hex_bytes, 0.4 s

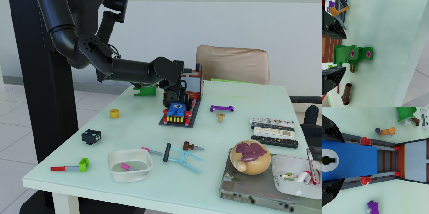R 78 500 1250, 15 70 70, 98 1 -21, 68. L -118 494 1569, 73 68 5, -9 2 100, 56. Camera 556, 0 37 93, 100 0 0

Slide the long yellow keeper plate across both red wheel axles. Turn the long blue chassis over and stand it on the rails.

8028018038027FE7FFBC286A83F85B7AC7FE819774
